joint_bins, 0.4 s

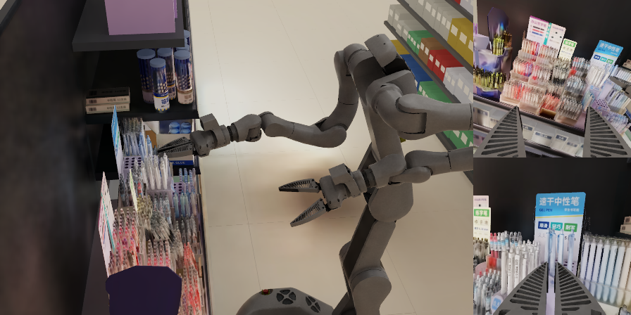R joints -71 0 -14 -118 -5 -30 6, 689 -47 317, 95 29 -6, 29 -95 6, 12. L joints 166 17 -16 -168 -36 -3 14, 316 263 302, 95 1 -32, 11 -95 28, 119. Camera 621 1561 1385, -10 -82 -56, -99 12 0

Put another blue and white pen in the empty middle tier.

143 130 133 112 130 96 133 29 128 128 128 128 128 128 128 253
